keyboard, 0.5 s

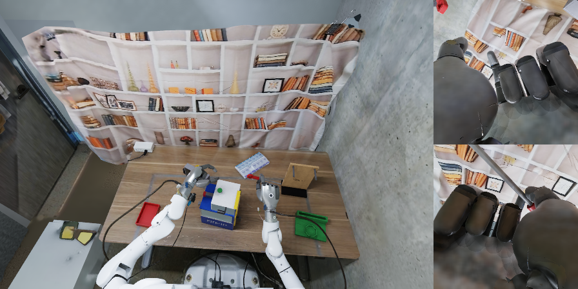R 212 1023 630, -8 29 95, -39 87 -29, 2, tips -46 -151 231, -46 -160 230, -21 -135 138, -1 -137 134, 13 -143 127. L -16 964 610, 89 42 19, -25 9 96, 35, tips -65 143 219, -65 187 218, -33 154 123, -15 157 118, 1 164 112. Camera 1343, -1 77 64, 100 1 0

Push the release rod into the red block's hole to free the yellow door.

R> a113 r45 s2 k2 q5 l22 x2 L> f1 z2
